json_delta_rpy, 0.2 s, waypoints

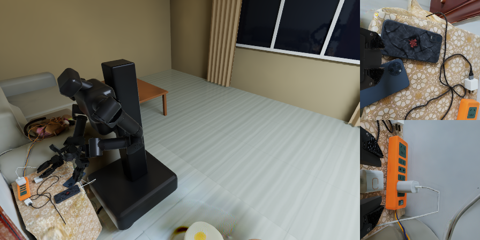R 403 -227 49, 95 0 -31, 0 -100 -1, 50. L 233 -1 48, 50 -5 -86, 7 -99 9, 0. Camera 359 1141 1065, -60 -61 -52, -72 70 0

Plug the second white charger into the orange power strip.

{"right": {"position": {"x": -0.2, "y": 0.6, "z": -0.3}, "grip": 0.62}, "left": {"position": {"x": -1.4, "y": -1.4, "z": 0.0}, "rotation": {"roll": 0.1, "pitch": -0.1, "yaw": -0.1}}}
